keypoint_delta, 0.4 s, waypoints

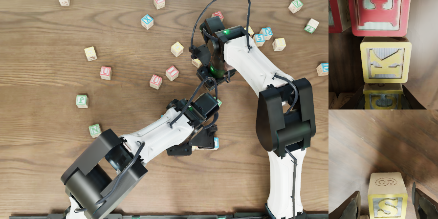R 174 875 389, 1 100 0, 82 -1 58, 49. L 62 875 192, -1 100 -1, 1 -1 -100, 30. Camera 900, 3 95 32, 100 -3 0

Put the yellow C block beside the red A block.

R500500500529500521471500480 L501499501501499480501499522
